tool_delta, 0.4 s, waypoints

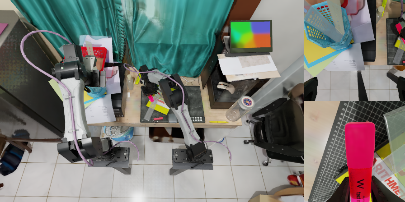R -5 1004 566, -4 100 4, 90 2 44, 22. L -258 645 434, 0 89 46, 100 1 0, 90. Camera 1081, 1 89 46, 100 -1 0

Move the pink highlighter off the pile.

R518485521498494546494
